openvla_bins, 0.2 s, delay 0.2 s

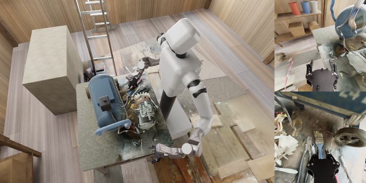R -61 -22 1424, -43 79 44, -70 -60 39, 25. L 81 408 1006, -82 25 51, 7 -85 53, 70. Camera 1221, 0 -55 -84

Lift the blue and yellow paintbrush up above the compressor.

128 131 132 128 128 128 92 128 128 128 128 128 128 255
